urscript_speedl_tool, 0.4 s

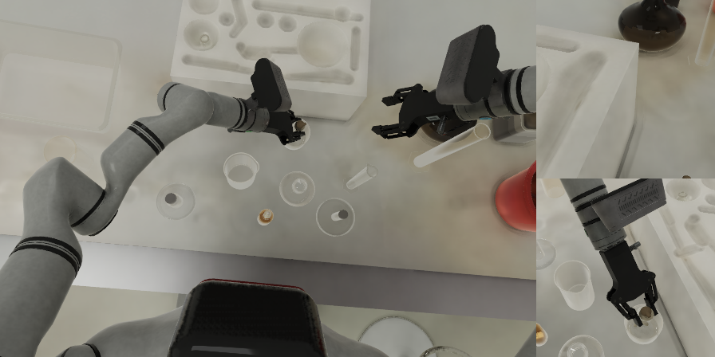R 247 561 232, -45 87 19, 38 -1 93, 53. L 113 746 273, 66 73 16, 23 0 -97, 27. Camera 854, 6 98 20, 100 -6 0

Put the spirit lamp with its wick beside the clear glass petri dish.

speedl(in_tool([0.000, 0.000, 0.000, 0.00, 0.00, 0.00]), a=5) # right
rq_move(45) # right
speedl(in_tool([-0.002, 0.000, 0.000, 0.00, 0.00, 0.00]), a=5) # left
rq_move(207) # left
